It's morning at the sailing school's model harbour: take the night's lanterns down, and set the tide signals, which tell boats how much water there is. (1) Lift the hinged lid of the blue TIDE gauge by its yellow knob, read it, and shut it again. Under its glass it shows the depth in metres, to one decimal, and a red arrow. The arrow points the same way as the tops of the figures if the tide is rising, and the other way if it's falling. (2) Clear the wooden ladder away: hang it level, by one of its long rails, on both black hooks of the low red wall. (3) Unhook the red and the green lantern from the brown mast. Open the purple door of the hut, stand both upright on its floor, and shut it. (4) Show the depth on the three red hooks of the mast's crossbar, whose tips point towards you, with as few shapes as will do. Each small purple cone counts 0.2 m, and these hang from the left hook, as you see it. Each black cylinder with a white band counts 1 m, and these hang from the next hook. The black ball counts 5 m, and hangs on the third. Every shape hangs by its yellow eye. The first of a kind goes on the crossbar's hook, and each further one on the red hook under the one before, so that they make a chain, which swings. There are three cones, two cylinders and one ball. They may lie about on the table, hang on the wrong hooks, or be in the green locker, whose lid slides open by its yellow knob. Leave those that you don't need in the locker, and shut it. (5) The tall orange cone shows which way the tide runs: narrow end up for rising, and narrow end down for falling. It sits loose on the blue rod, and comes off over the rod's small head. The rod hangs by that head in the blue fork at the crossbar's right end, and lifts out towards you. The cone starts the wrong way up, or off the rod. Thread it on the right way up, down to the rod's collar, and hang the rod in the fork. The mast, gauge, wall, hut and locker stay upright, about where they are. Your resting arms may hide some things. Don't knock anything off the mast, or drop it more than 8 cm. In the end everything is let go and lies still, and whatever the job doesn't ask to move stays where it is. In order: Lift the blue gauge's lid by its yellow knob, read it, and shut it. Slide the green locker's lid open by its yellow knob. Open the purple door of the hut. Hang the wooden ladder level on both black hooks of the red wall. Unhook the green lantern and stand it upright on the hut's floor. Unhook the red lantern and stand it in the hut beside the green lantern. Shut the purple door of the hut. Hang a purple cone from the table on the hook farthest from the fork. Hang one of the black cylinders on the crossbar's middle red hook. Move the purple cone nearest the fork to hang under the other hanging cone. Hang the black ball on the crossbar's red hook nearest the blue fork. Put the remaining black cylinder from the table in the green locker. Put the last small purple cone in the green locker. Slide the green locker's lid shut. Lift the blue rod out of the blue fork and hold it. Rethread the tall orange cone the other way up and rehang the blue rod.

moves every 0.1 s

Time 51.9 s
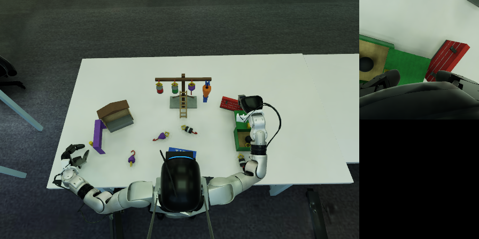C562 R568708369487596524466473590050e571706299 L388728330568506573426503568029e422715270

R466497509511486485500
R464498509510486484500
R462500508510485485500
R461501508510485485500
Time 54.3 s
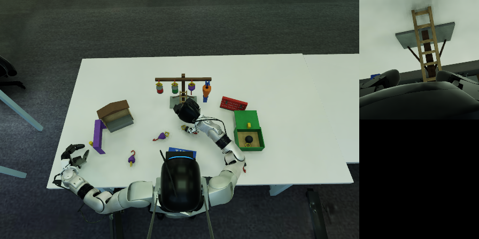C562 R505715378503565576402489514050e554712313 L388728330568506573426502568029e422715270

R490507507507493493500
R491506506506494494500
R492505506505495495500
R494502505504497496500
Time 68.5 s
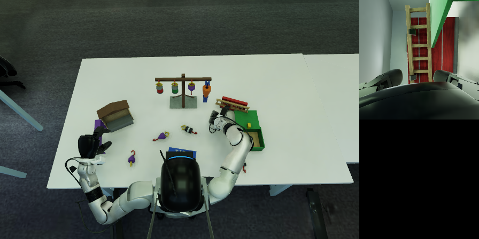C562 R555731382555499584500600501043e553681318 L424702333558558557512424564042e425717262

L532490514509506520500
L532491515509505520500
L532491516509505520500
L533492518509505520500
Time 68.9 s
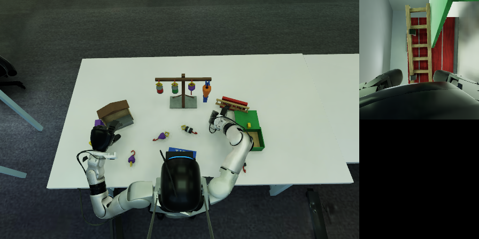C562 R555731382555499584500600501043e553681318 L436697339547565560537424554042e423716267

L533492519509505519500
L533493520509505519500
L533494521509505519500
L520498515505502512500e500499520
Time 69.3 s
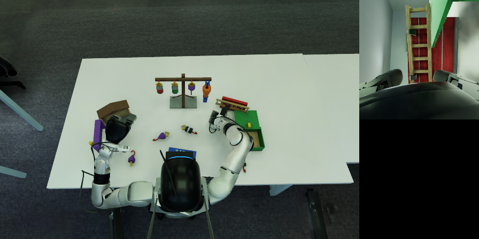C562 R555731382555499584500600501043e553681318 L447694345536568564557430542042e421714275

L520500516505502511500e501499522
L523498519507503513500
L519498515506502511500
L519499517506502511500
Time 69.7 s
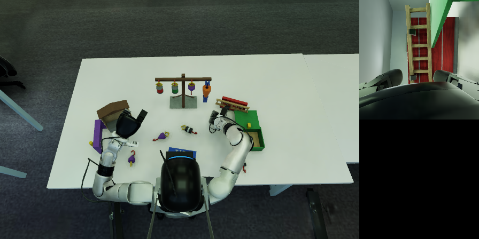C562 R555731382555499584500600501043e553681318 L456693351528568568571438533042e421712284

L523498521507502513500
L518497517506502511500
L518502519505502512500
L522500523508503514500
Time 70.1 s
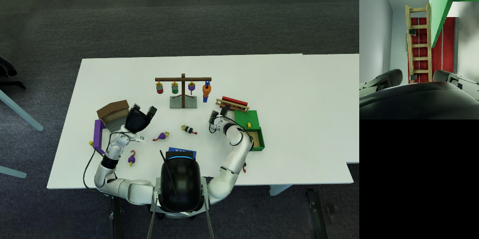C562 R555731382555499584500600501043e553681318 L464691357520565573582448525042e422709292

L518497519507502510500
L519503520506502511500
L523502523508503514500
L530498528511505518500
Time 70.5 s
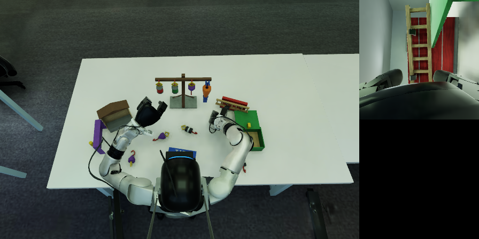C562 R555731382555499584500600501043e553681318 L472690364513560579590460515042e427706302

L529503529511504519500
L528504529511504519500
L525504527510503517500
L518504521507502513500
